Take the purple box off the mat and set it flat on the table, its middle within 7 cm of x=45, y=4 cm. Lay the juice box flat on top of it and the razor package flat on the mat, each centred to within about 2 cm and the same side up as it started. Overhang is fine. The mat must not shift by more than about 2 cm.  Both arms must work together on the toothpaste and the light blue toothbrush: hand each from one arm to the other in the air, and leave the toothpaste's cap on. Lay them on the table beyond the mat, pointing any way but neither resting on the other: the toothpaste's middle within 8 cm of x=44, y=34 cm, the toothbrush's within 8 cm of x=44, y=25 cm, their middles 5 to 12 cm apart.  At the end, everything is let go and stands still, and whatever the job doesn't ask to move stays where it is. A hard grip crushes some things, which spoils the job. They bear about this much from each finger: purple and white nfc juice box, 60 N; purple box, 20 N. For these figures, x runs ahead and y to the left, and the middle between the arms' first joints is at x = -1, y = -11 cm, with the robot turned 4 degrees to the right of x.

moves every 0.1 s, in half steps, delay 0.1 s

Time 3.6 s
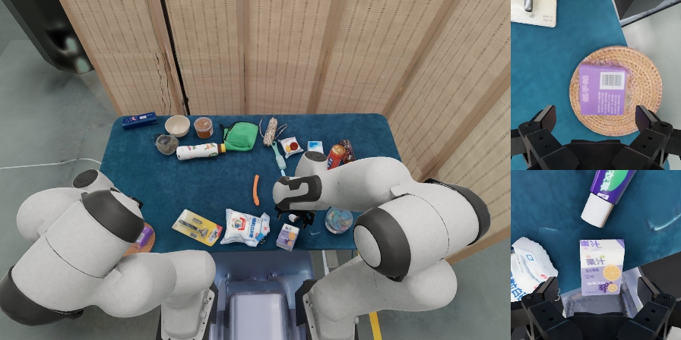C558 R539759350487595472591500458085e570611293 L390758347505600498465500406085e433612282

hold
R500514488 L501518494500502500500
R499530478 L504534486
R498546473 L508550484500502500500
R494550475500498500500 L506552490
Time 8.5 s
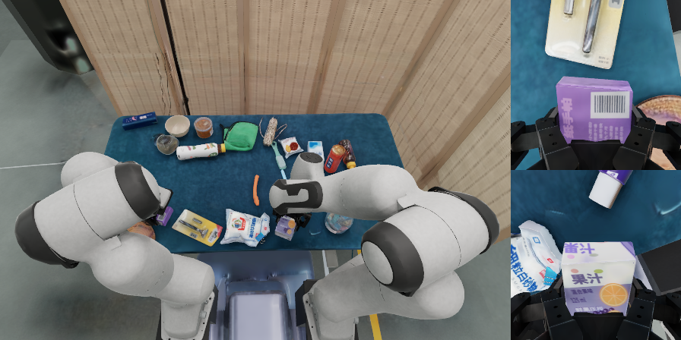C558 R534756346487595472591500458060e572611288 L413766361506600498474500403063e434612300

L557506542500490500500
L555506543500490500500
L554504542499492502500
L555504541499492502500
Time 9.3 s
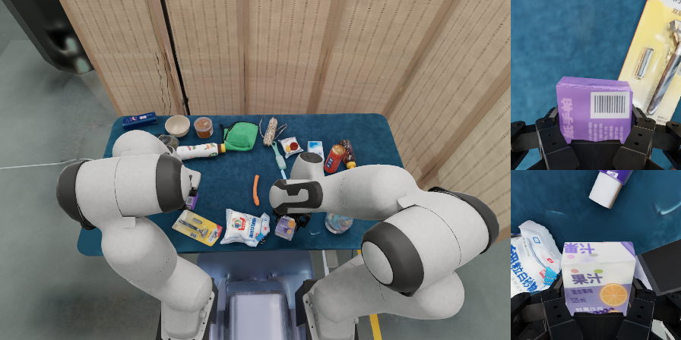C558 R534756346487595472591500458060e572611288 L438768378505600499487500401063e445614312

L558504540500492500500
L558504540500492500500
L557504542500490500500
L553506540500492500500
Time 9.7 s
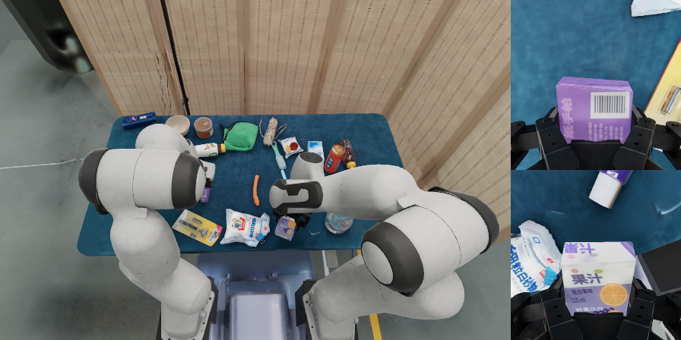C558 R534756346487595472591500458060e572611288 L450768387505600500494500400063e451616317

L549506535499492502500
L544506532500492500500
L525504520
L518504516
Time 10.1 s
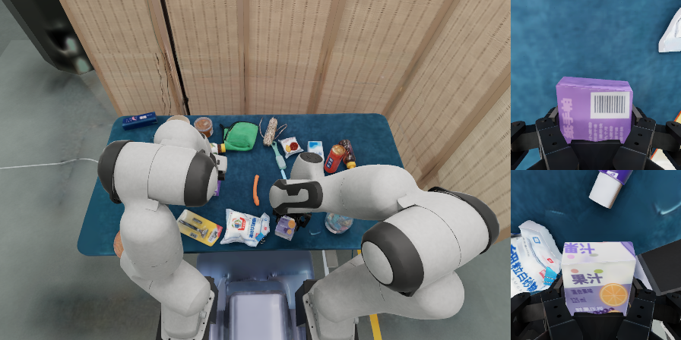C558 R534756346487595472591500458060e572611288 L460769393505600500499500400063e457618321

L519502514498498499500
L523502516
L519504514499496502500
L514504511
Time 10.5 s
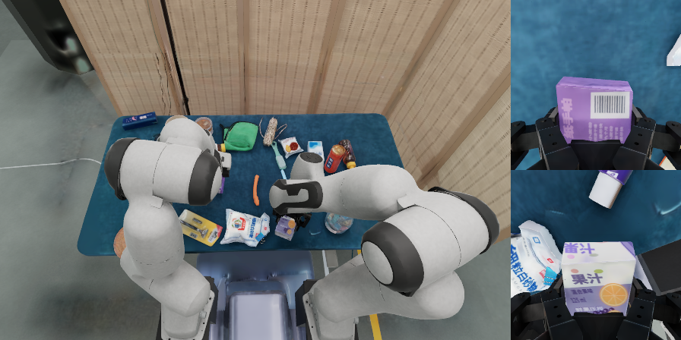C558 R534756346487595472591500458060e572611288 L463769396506600500501500400063e458619323

L514502511
L509502508
L507502507500498500500
L511502509
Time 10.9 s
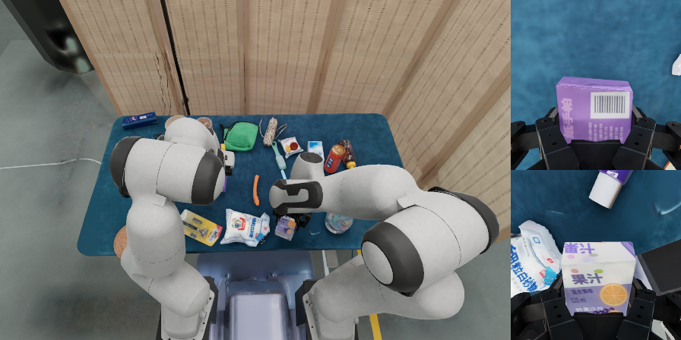C558 R534756346487595472591500458060e572611288 L466769398505600500502500400063e460620324

L514504511
L510504506
L505504503
hold
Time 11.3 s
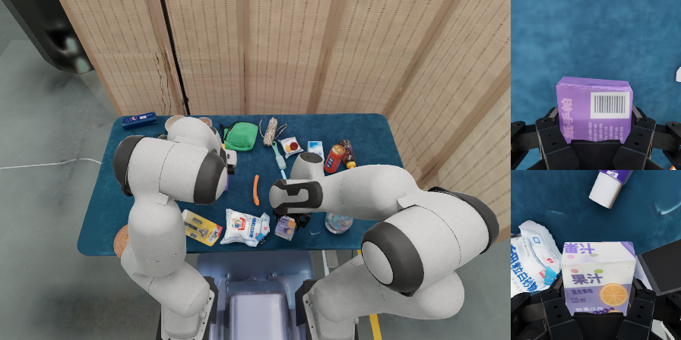C558 R534756346487595472591500458060e572611288 L468769399505600500502500400063e461621325

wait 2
L499518502
L499534502
L501544503
L501538503
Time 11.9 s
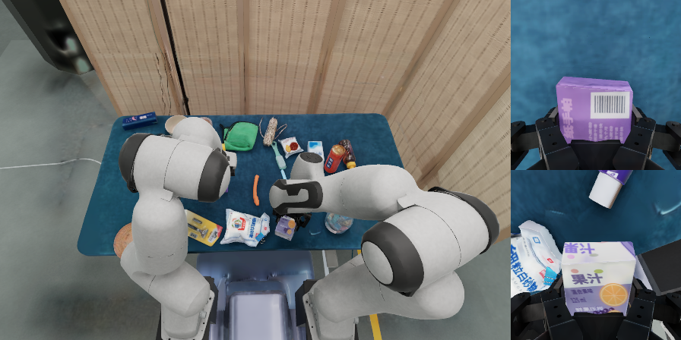C558 R534756346487595472591500458060e572611288 L468774399505600499502499400063e463622327

L501520503
L498512503
R482500515500496500500 L501504503501498498522
R463500529500494500500 L501504503500498500522
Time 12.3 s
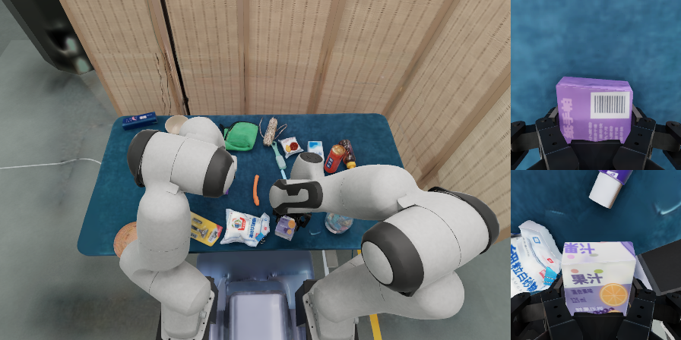C558 R534756346487595472591500459060e572611289 L468778399505600500503499400065e464625331

R446502542500492500500 L499504502500500500519
R443504543500492500500 L499502502502500501509
R443502543500492500500 L497476501
R443500543497492501500 L497450501
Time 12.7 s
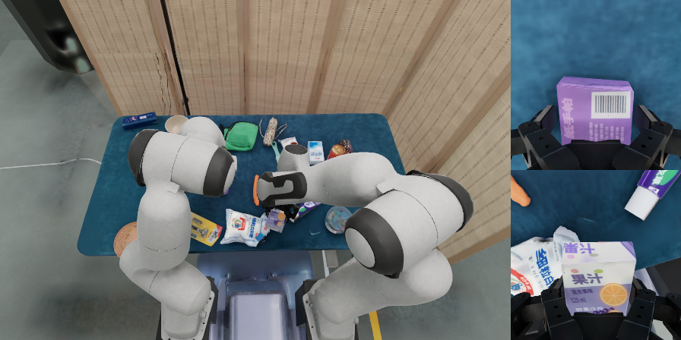C558 R524756354489595472594500465060e566612296 L468778399505600500503500400085e464625330

R450500540497492501500 L494428491
R454502537499492502500 L491428485
R465502526 L488448485
R459502529500494500500 L480468471497510498500
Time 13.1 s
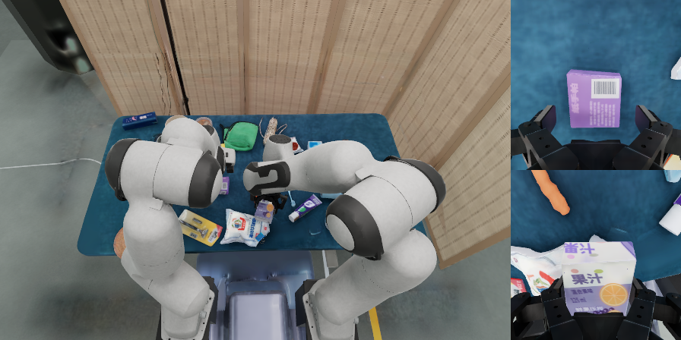C558 R514756362491595471595500470060e559614305 L467765398506600501503500400085e458618320

R452502536498492499500 L468478457495518497500
R441502546498490499500 L456490445494518494461
R444504545498492499500 L458496446497518493461
R448502543500492500500 L461508445497518493465
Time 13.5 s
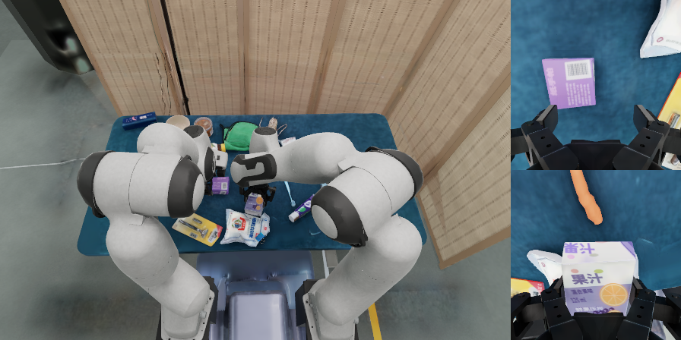C558 R504756370493595470597500476060e553617311 L460761390508600496492497400076e450614313

R446500542500492500500 L462508446496518495474
R445502544500490500500 L461504445496518495483
R445504544498490499500 L460502447496518495493
R445504544498492499500 L461504448497518493500
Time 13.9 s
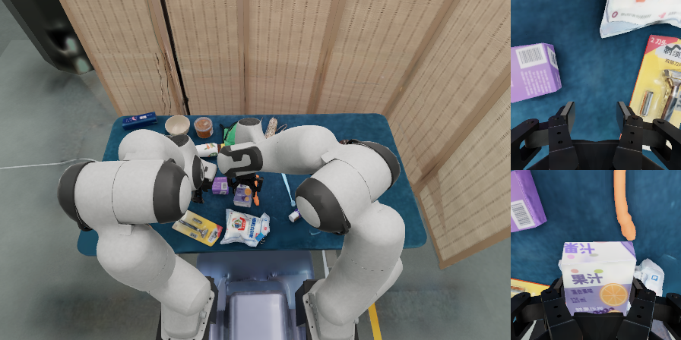C558 R492755379494595470598500482060e547622319 L452762378511599492478495403046e445613308

R447500545500492500500 L461504448497516493500
R448500543500492500500 L465504453498514496500
R446502542498490499500 L470502458498514496500
R450508540498490499500 L475502464498512496500
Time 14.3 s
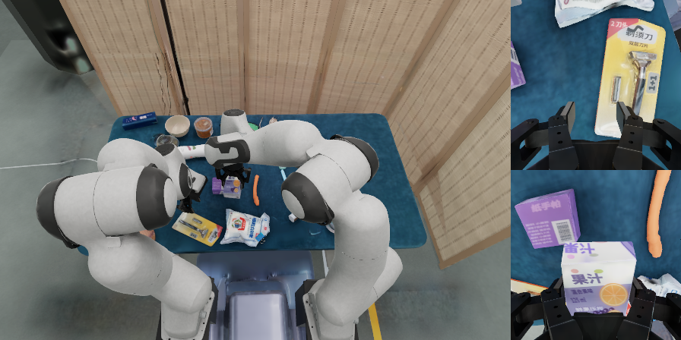C558 R481755388496595469599500488060e541628325 L444763368514598488466494406046e440612302

R457510535500492500500 L477504469498510496500
R477506519 L485502482498506499500
R482506515500494500500 L489500484498506499500
R479508515501492498500 L489500484498506499500
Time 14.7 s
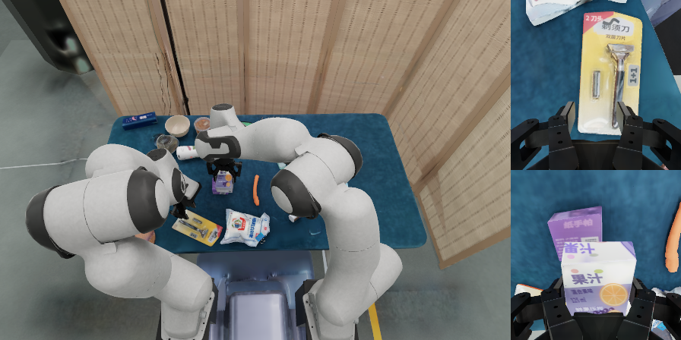C558 R474756394498595469600500493060e536634331 L440764363515598486460493408046e437612299

R478510517499494497500 L489500484
R483510513498496499500 L489500487501504498500
R487508513500494500500 L493500489
R488508512500494500500 L491502488501504498500
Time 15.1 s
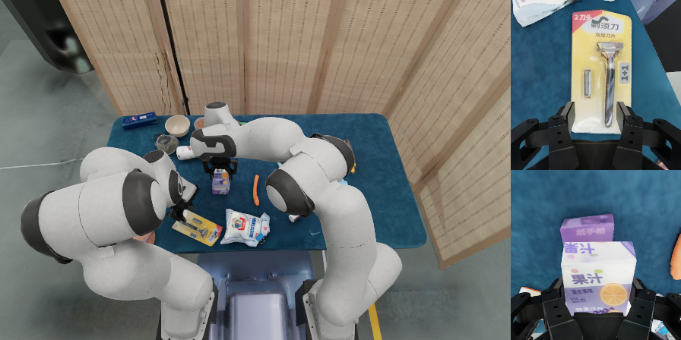C558 R470757397500595469600500498060e534637333 L439764360515598485458493410046e436612298

R489510507 L494502491
R489510507500496500500 L498500496
R490510508500494500500
R489510507500494500500
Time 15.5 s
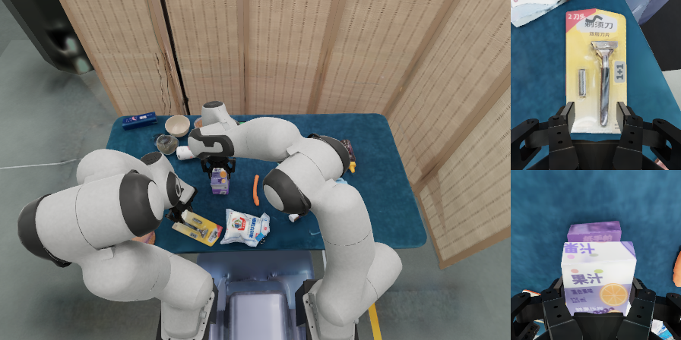C558 R468758398501595469600500501060e533640335 L438764359516598485456493410046e435612297

R491508506
R496506502
hold
hold
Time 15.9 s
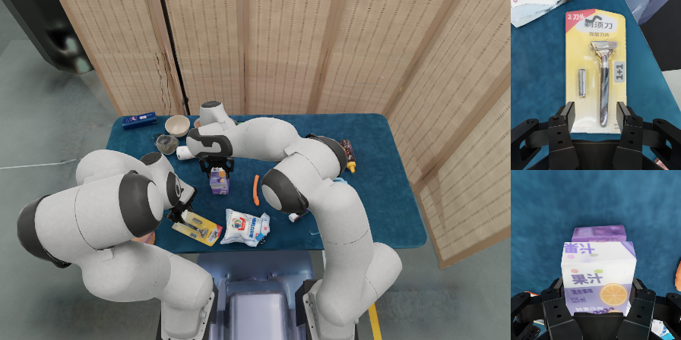C558 R467759399501595469600500502060e532641336 L438764359516598485456493410046e435612296

hold
hold
hold
hold
hold
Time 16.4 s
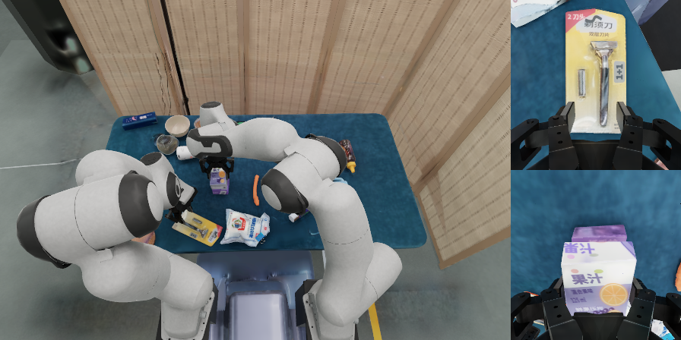C558 R467759399501595469600500503060e532642336 L438764359516598485456493410046e435612297

hold
R500516500 L502512489
R500530500 L504524479
R500538500 L505536477
R500534500 L508540486
R500518500 L508536495
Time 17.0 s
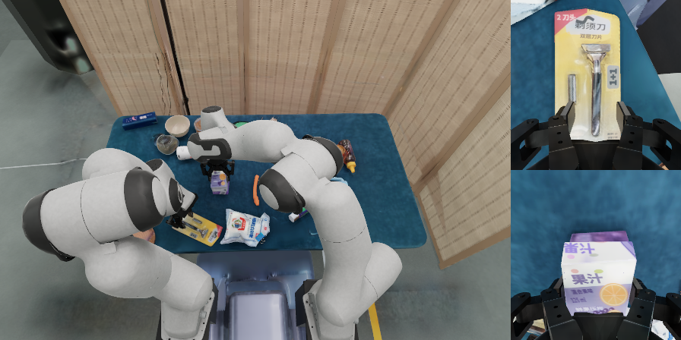C558 R467766399502595469600499503060e530644337 L438769355516598485456494410046e437612300

R498510499 L507532497
R497504501499500502525 L502520501
R497504501499500502525 L501512503
R498502499499500502522 L502506504498500499460
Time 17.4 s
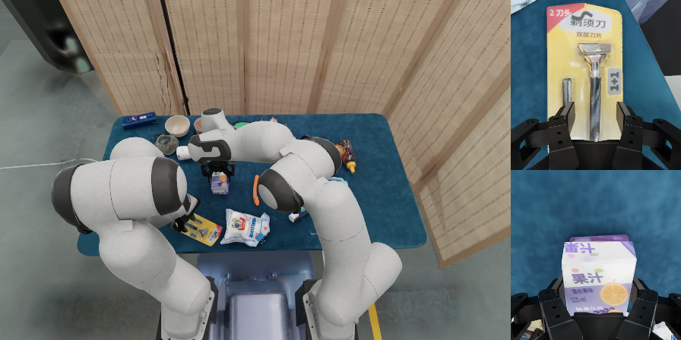C558 R467768399501595469600499503067e530645338 L439775354516598485456493410046e443614310

R499502497500500500513 L503504502498500499460
R500490500 L503504502499502502460
R499478502 L503502502500502500467
R501462506 L500500500500500500476
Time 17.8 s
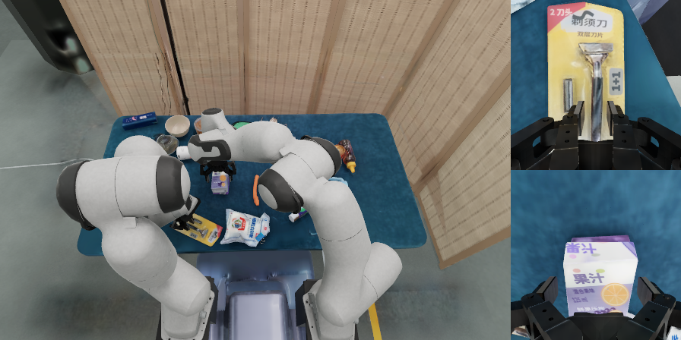C558 R467767399501595469600500503085e530645338 L439775354516598485456493410024e444614311

R501454506 L500500500500500500476
R503454507 L500480504500500500476
R501456506 L501458510
R501472503 L499456509
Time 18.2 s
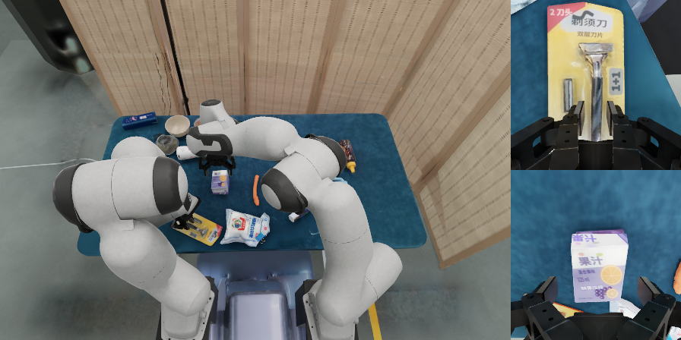C558 R467756401501595470600500503085e532642336 L440771355515598485456493411024e442613307

R500486500 L496472502
R501496498 L498490499
R503494499 L502488504
R503492499 L500484504
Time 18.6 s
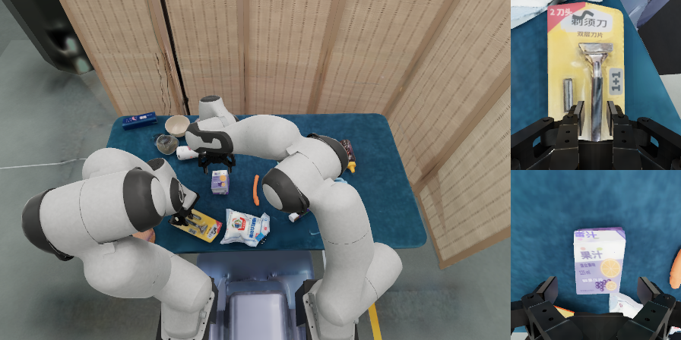C558 R467754401501595469600500503085e532641336 L439767356516598485456493410024e436612299

R503490499 L497482505
R500494500 L499486502
L499492502
hold
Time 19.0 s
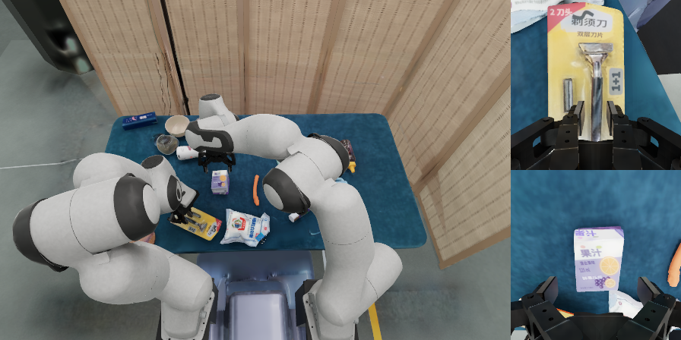C558 R467753402501595469600500503085e533640335 L439765356516598485456493410024e434612295

hold
hold
R522502495500506500473 L488500497
R544504489500512500473 L474502493
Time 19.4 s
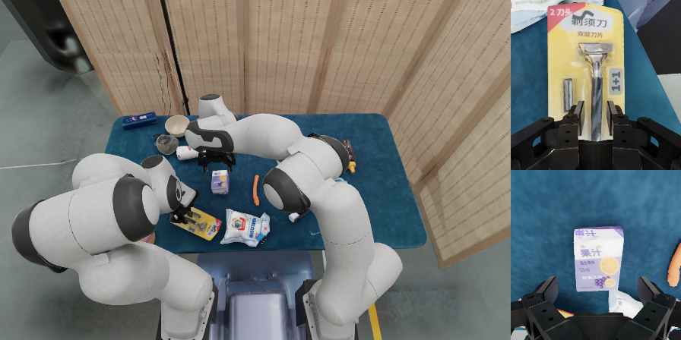C558 R468753402501595469600499502083e534639335 L439765356516598485456493410024e434612294

R564504483502516501476 L457502490
R567504482502518501486 L453502488
R565506481502518501500 L453502488
R565506481502516501500 L453502488
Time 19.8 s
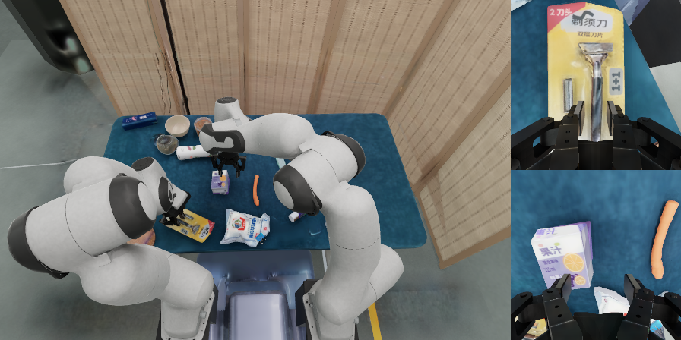C558 R480754399498595470600499490058e539633332 L431765354516598485456493410024e433612293

R567506482502516501500 L453502488
R565504481502518501500 L453502488
R564504483502518501500 L453502488
R564506483502518501500 L453502488
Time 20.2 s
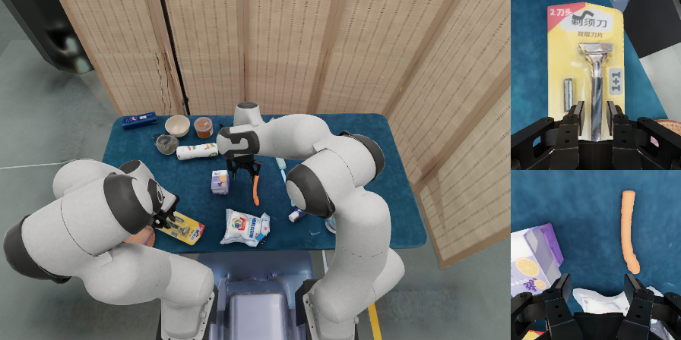C558 R494755396494595471597499478058e546627328 L422765352516598485456493410024e432612293

R564506483502518501500 L452502490
R567506482503518499500 L453502488
R567504482501518498500 L453502488
R564504483502518501500 L453502488
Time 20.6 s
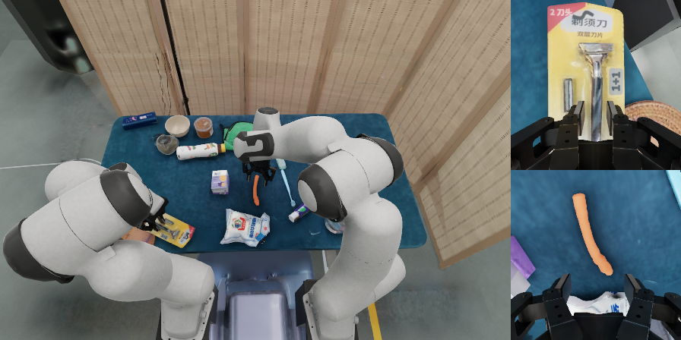C558 R508757392491596473593499465058e551623323 L412766349516598485456493410024e431612294

R563504485502518501500 L453502488
R567506482502516501500 L453502488
R565504481502516501500 L455502489
R566504484502518501500 L455502489
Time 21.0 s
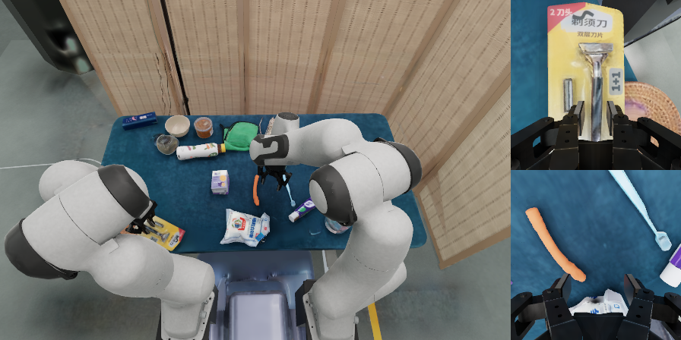C558 R522758389488596474588499453058e557620319 L402766347516598485456493410024e430613296

R566506484502518501500 L455502489
R564506483503518499500 L456502487
R564506483503516499500 L460502489
R565504481502516501500 L461502490
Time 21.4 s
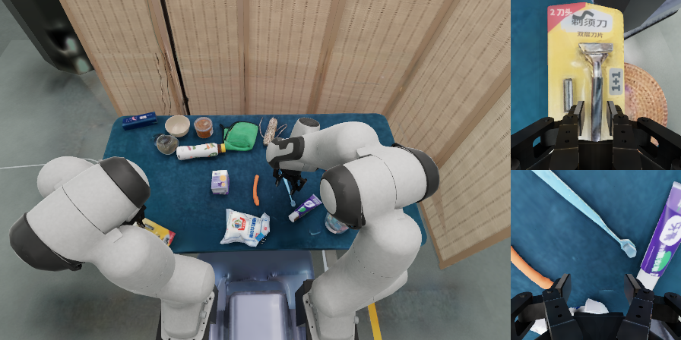C558 R536759386485596477581499441058e561617316 L393767344516598485456493410024e430613300

R566504484502518501500 L466502493
R563504485502518501500 L469502493
R556504485502514501500 L472502492
R548504487502512501500 L474500493
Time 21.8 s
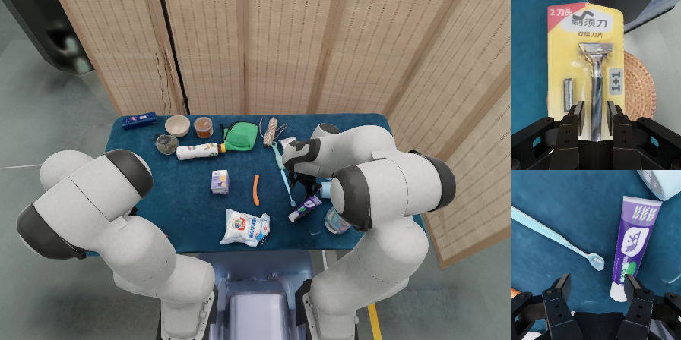C558 R550760383482596480573499431058e566616313 L387767342516598485456493410024e431614305

R528502493502508501500 L483500497
R520502494500506500500 L488500497
R520500494500506500500 L486502496
R526500492502506501500 L486500496
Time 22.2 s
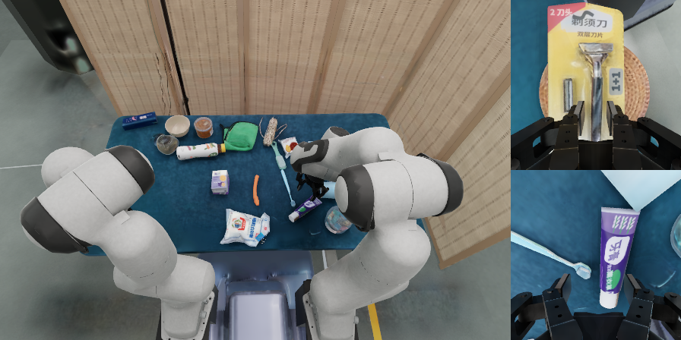C558 R557761381481596481568499427058e568615312 L383767341516598485456493410024e431614307

R522500495503506499500 L488500497
R515500495 L491500499
R515502495500504500500 L488500497
R514500497 L491500499
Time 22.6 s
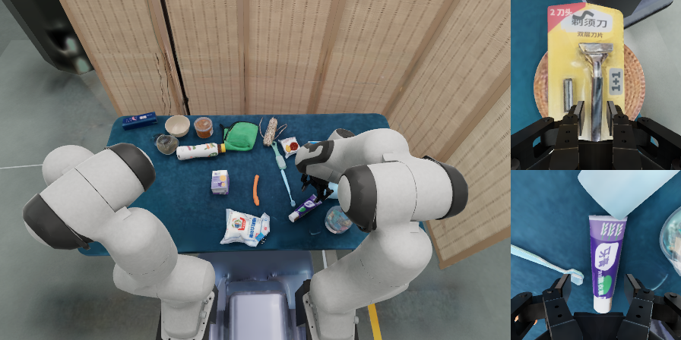C558 R561761380481597483565499424058e569615311 L381767341516598485456493410024e431615309

R514500497500504500500 L493500500
R510500495 L491500499
R515500495502504501500 L489500498
R511500497 L494500499
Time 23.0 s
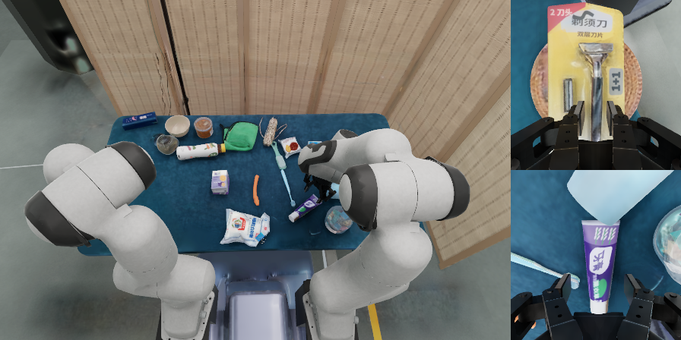C558 R563762380480597483563499423058e569615311 L379767340516598485456493410024e431615310

R504500498
hold
hold
hold
hold
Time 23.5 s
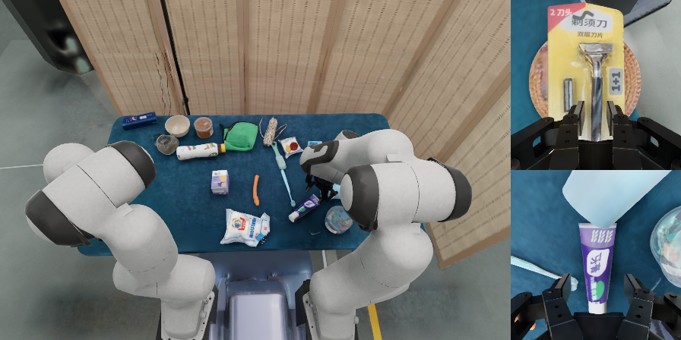C558 R564762380480597484563500422058e570615311 L379767340516598485456493410024e431615311

R496520495 L499516502
R491540492 L499530502
R487558490 L497530501
R486558492 L499516502
